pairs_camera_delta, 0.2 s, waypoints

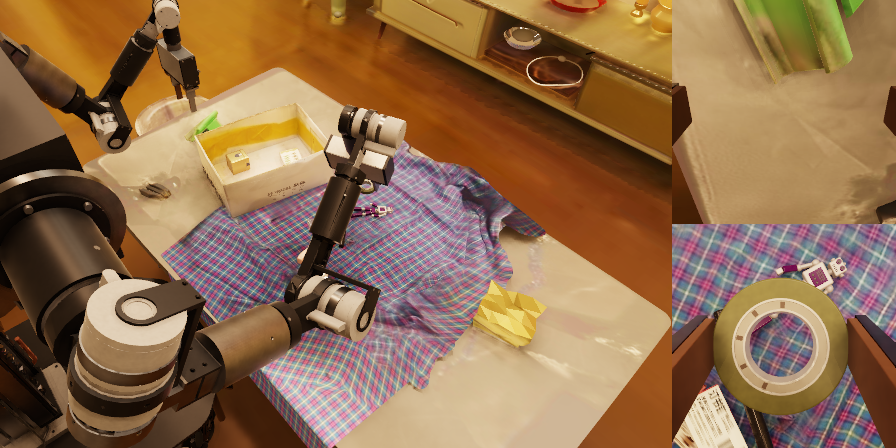R 72 -98 1256, 17 34 93, 91 32 -28, 47. L -430 -352 1500, -2 69 72, 63 57 -53, 74. Camera 1014, 0 -67 -75

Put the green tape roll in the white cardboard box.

R: position x=-54 y=-33 z=-7 rotation rx=+1.4 ry=-7.6 rz=-8.6 grip=-45
